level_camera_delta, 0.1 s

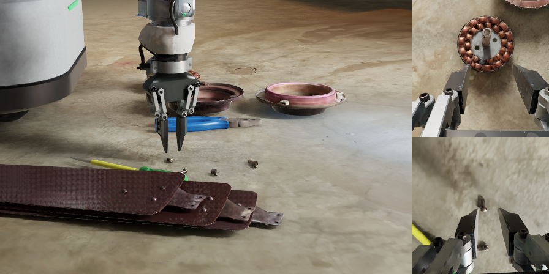R -57 334 1039, 0 100 1, 90 0 43, 23. L -124 167 1606, 32 90 -28, -65 0 -76, 45. Camera 363, 0 29 96, 100 0 0

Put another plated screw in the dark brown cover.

R497505495500498500501 L500500500500500500501
